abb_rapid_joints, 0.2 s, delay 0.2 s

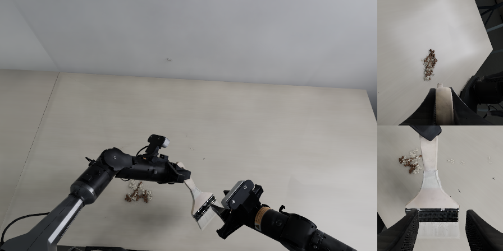R joints 58 61 -39 -2 29 14, 165 -57 221, 41 58 -71, 73 -67 -13, 49. L joints -19 83 -49 -64 54 38, 237 45 224, 10 -80 -60, -42 -58 70, 10. Camera 35 43 910, 46 -1 -89, 3 -100 2
T_ROB_R: MoveAbsJ [57.8,60.9,-38.8,-2.3,29.3,14.4], vmax, fine, tool0;
T_ROB_R: g_MoveTo 49.1;
T_ROB_L: MoveAbsJ [-18.7,83.0,-49.3,-63.7,53.9,38.3], vmax, fine, tool0;
T_ROB_L: g_MoveTo 9.7;

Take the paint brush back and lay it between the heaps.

T_ROB_R: MoveAbsJ [59.7,66.1,-38.2,-16.5,21.6,30.9], vmax, fine, tool0;
T_ROB_R: g_MoveTo 47.8;
T_ROB_L: MoveAbsJ [-23.7,90.8,-51.1,-77.7,57.4,40.5], vmax, fine, tool0;
T_ROB_L: g_MoveTo 0.0;
